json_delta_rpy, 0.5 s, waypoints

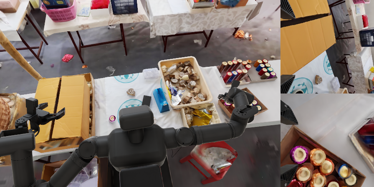R 352 -748 71, 28 -31 -91, -58 -81 10, 85. L 270 439 424, 75 -29 -59, -38 -93 -2, 108. Camera -193 -15 1288, 49 -3 -87, -10 -99 -2

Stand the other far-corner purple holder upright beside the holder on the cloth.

{"right": {"position": {"x": -4.8, "y": -16.5, "z": 4.0}, "rotation": {"roll": 3.0, "pitch": -5.6, "yaw": -20.3}, "grip": 0.80}}
